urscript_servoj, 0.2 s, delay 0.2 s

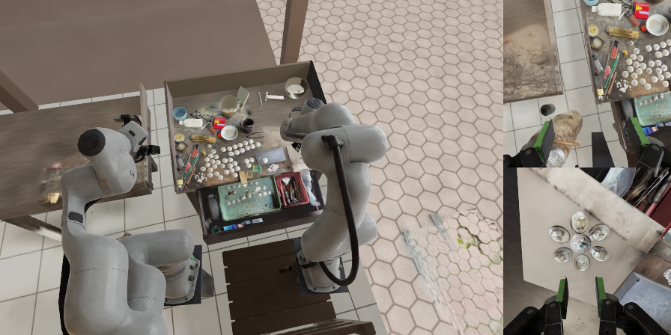R joints 17 18 -15 -133 12 151 135, 524 -301 55, 1 1 -100, -60 80 0, 36. L joints 5 -63 7 -161 2 125 9, 344 360 384, 46 0 -89, 0 -100 0, 88. Camera -196 -5 1238, 47 -3 -88, -7 -100 0
servoj([0.2884, 0.3179, -0.2650, -2.3248, 0.2110, 2.6395, 2.3587]) # right
rq_move(150) # right
servoj([0.0801, -1.0986, 0.1160, -2.8102, 0.0356, 2.1740, 0.1534]) # left
rq_move(0) # left

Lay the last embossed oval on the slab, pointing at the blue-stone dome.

servoj([0.3248, 0.2486, -0.3021, -2.2987, 0.1474, 2.5353, 2.4284]) # right
rq_move(149) # right
